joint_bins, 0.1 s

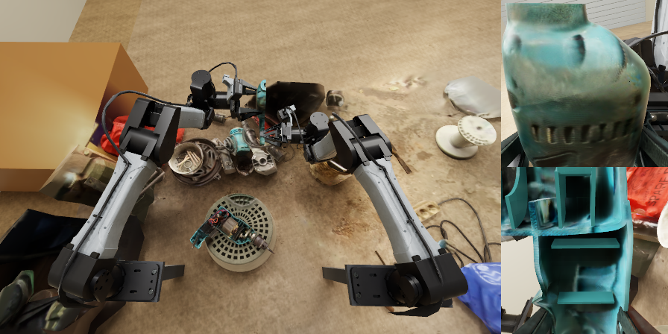R joints 14 185 106 77 -76 76, 450 -30 349, 1 100 -1, 21 -1 -98, 41. L joints -16 178 123 53 74 13, 524 -9 442, -1 -100 -1, -98 1 -19, 71. Camera 49 5 1041, 38 1 -93, 2 -100 -1

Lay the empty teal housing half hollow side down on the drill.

128 128 127 129 128 127 206 128 128 128 127 125 129 149
